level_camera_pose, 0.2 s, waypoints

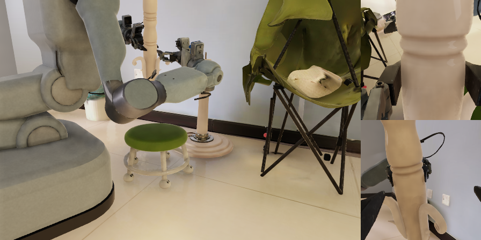R -56 31 1153, -53 -26 81, 85 -13 51, 101. L -130 31 1211, 61 29 -74, -79 20 -57, 60. Camera 591, 0 29 96, 100 -1 0
R486508538447474581585487551101 L467508553561529426421520443060

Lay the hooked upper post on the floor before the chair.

R476507541439471573579480558101 L467508553561529426421521443019
